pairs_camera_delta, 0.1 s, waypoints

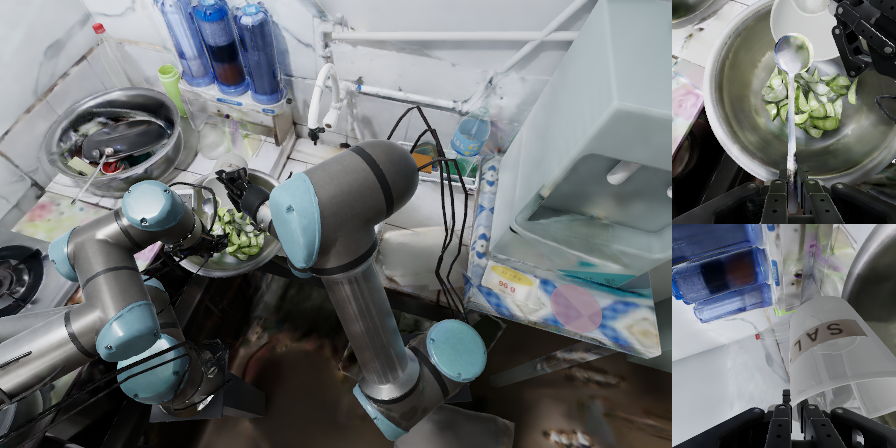R -285 -119 895, -75 -53 40, -14 72 68, 9. L -299 65 827, -7 31 95, 99 -7 10, 12. Camera 930, 1 -51 -86

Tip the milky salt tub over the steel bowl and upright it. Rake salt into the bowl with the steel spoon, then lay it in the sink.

R: position x=+1 y=+0 z=-1 rotation rx=+0.0 ry=-0.1 rz=+0.4 grip=-9 | L: position x=-5 y=-18 z=-7 rotation rx=-8.4 ry=+3.0 rz=+2.2 grip=-12
